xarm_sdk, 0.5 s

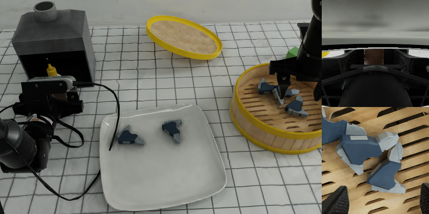R 434 -225 83, 9 -7 -99, -17 -98 5, 62. L 509 301 38, 98 1 -22, -1 100 0, 73. Camera -4 67 527, 68 -1 -74, -3 -100 -1
right.set_servo_cartesian([433.8, -225.4, 83.1, 177.0, -5.9, -9.5])
right.set_gripper_position(526)
left.set_servo_cartesian([509.4, 301.4, 38.2, -179.7, 77.4, -179.4])
left.set_gripper_position(625)

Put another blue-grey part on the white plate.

right.set_servo_cartesian([420.4, -227.0, 62.7, 179.2, -3.7, -22.8])
right.set_gripper_position(528)
left.set_servo_cartesian([509.4, 301.4, 38.0, -179.9, 77.4, -179.5])
left.set_gripper_position(627)
